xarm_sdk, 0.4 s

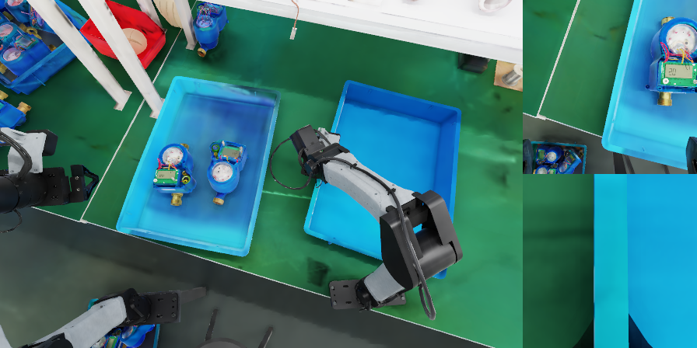R 363 -237 50, 34 -32 -88, -38 -91 19, 11. L 272 351 301, 46 -1 -89, 0 -100 1, 98. Camera 70 -38 802, 35 -1 -94, -7 -100 -2
right.set_servo_cartesian([362.8, -237.4, 49.6, 168.0, -25.7, -17.4])
right.set_gripper_position(98)
left.set_servo_cartesian([272.3, 351.4, 300.6, 179.3, -27.3, 0.1])
left.set_gripper_position(850)

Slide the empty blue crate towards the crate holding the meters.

right.set_servo_cartesian([384.0, -151.9, 59.9, 171.9, -28.5, -13.2])
right.set_gripper_position(0)
